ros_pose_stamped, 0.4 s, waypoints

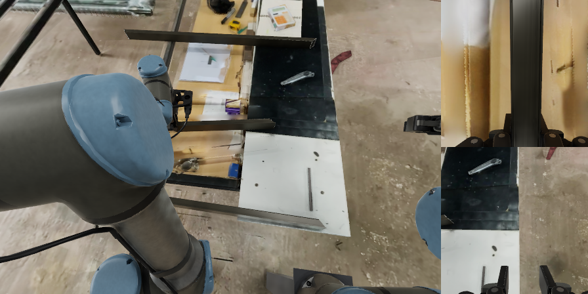R 369 -350 352, 50 2 -86, 1 -100 -1, 34. L 517 278 25, -1 0 -100, -99 -13 1, 24. Camera 75 4 773, 44 10 -89, 12 -99 -5
right_pose: {position: {x: 0.3685, y: -0.3499, z: 0.3523}, orientation: {x: -0.966, y: -0.003, z: -0.260, w: 0.007}}
right_gripper: {position: 0.0340}
left_pose: {position: {x: 0.5166, y: 0.2780, z: 0.0245}, orientation: {x: 0.752, y: -0.660, z: -0.004, w: 0.006}}
left_gripper: {position: 0.0243}

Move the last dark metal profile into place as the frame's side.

right_pose: {position: {x: 0.3692, y: -0.3493, z: 0.3517}, orientation: {x: -0.965, y: -0.003, z: -0.261, w: 0.008}}
right_gripper: {position: 0.0343}
left_pose: {position: {x: 0.5253, y: 0.2085, z: 0.0745}, orientation: {x: 0.804, y: -0.595, z: 0.000, w: 0.003}}
left_gripper: {position: 0.0005}
